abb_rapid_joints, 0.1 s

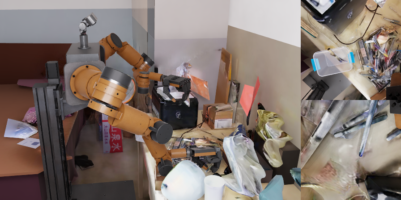R joints 151 -97 -90 33 32 -68 -33, 590 -250 10, 14 -16 -98, -81 55 -21, 24, tips -97 -81 141, -87 -102 142, -62 -117 142, -37 -90 43, -19 -109 34. L joints -127 -62 -27 105 -142 51 -87, 471 89 303, -10 -25 -96, 99 -1 -10, 31, tips -98 79 145, -91 110 149, -67 125 144, -37 90 42, -18 109 36. Camera 32 -1706 984, 13 93 -34, 99 -14 0
T_ROB_R: MoveAbsJ [151.3,-96.5,-89.8,33.1,31.7,-67.8,-33.5], vmax, fine, tool0;
T_ROB_R: g_MoveTo 23.5;
T_ROB_R: Set_thumb [-96.6,-81.0,141.4];
T_ROB_R: Set_index [-87.3,-101.6,142.1];
T_ROB_R: Set_middle [-62.1,-117.3,142.2];
T_ROB_R: Set_ring [-37.1,-90.1,42.7];
T_ROB_R: Set_little [-19.1,-108.9,33.8];
T_ROB_L: MoveAbsJ [-127.3,-62.4,-27.3,104.8,-141.6,50.6,-87.4], vmax, fine, tool0;
T_ROB_L: g_MoveTo 31.2;
T_ROB_L: Set_thumb [-97.7,78.5,144.7];
T_ROB_L: Set_index [-91.3,109.7,149.2];
T_ROB_L: Set_middle [-66.7,124.7,144.4];
T_ROB_L: Set_ring [-37.0,90.4,42.2];
T_ROB_L: Set_little [-18.0,108.9,35.6];

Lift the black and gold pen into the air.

T_ROB_R: MoveAbsJ [150.1,-95.1,-87.5,31.1,29.6,-67.1,-34.0], vmax, fine, tool0;
T_ROB_R: g_MoveTo 22.8;
T_ROB_R: Set_thumb [-97.0,-81.1,141.4];
T_ROB_R: Set_index [-87.2,-101.7,142.7];
T_ROB_R: Set_middle [-62.0,-117.2,142.1];
T_ROB_R: Set_ring [-37.2,-90.3,43.0];
T_ROB_R: Set_little [-19.2,-109.2,33.8];
T_ROB_L: g_MoveTo 30.7;
T_ROB_L: Set_thumb [-98.4,78.8,144.5];
T_ROB_L: Set_index [-91.4,109.9,149.3];
T_ROB_L: Set_middle [-67.2,125.4,144.6];
T_ROB_L: Set_ring [-37.2,90.7,42.3];
T_ROB_L: Set_little [-18.2,109.2,35.6];
